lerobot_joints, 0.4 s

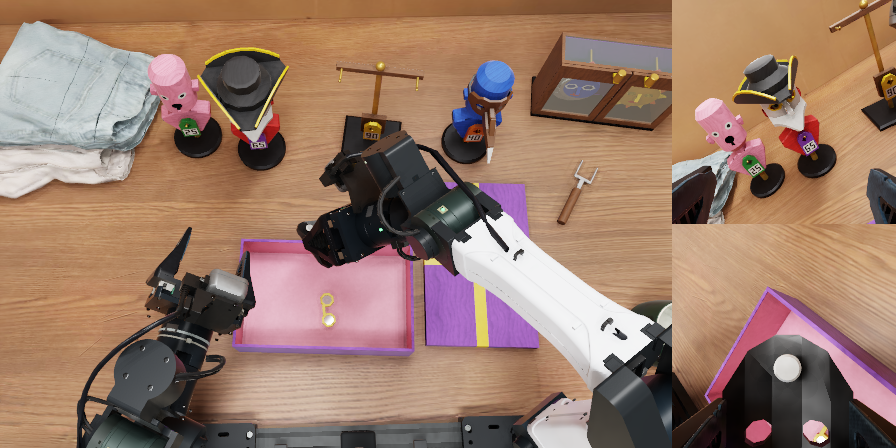R joints 34 91 65 -31 -31 16, 273 41 162, 10 68 -73, 49 -67 -56, 54. L joints -25 14 16 -9 -11 26, 235 173 241, 96 -24 -13, -28 -85 -45, 72. Camera 34 33 899, 33 -1 -94, -2 -100 0
{"right_j1.pos": 34.5, "right_j2.pos": 91.2, "right_j3.pos": 64.6, "right_j4.pos": -30.9, "right_j5.pos": -30.7, "right_j6.pos": 16.1, "right_grip.pos": 59, "left_j1.pos": -25.3, "left_j2.pos": 14.4, "left_j3.pos": 16.0, "left_j4.pos": -9.3, "left_j5.pos": -11.2, "left_j6.pos": 25.5, "left_grip.pos": 79}

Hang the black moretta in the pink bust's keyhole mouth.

{"right_j1.pos": 25.4, "right_j2.pos": 90.5, "right_j3.pos": 71.9, "right_j4.pos": -39.5, "right_j5.pos": -45.7, "right_j6.pos": 27.4, "right_grip.pos": 14, "left_j1.pos": -34.1, "left_j2.pos": 21.9, "left_j3.pos": 13.2, "left_j4.pos": 5.4, "left_j5.pos": -9.8, "left_j6.pos": 42.3, "left_grip.pos": 79}
